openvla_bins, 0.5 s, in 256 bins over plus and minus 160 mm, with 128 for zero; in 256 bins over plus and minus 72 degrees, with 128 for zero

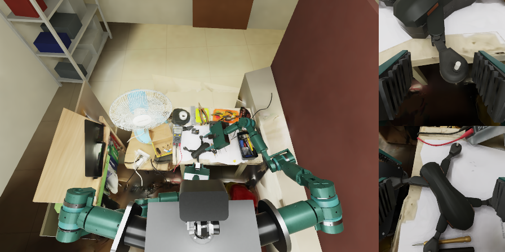R 111 109 1349, -63 44 64, -11 -86 49, 80. L 57 260 1386, 10 -26 96, 99 11 -8, 50. Camera 1373, -2 -50 -87

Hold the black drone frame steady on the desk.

130 134 138 128 127 127 255 129 127 136 128 128 128 57
